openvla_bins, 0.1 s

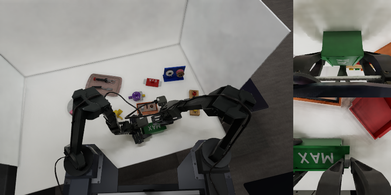R 101 147 930, 2 48 88, 97 -23 11, 8. L 6 178 939, 73 15 67, -24 -86 45, 59. Camera 942, -1 -47 -88

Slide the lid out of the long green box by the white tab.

140 125 130 128 128 128 0 128 128 128 128 128 128 195
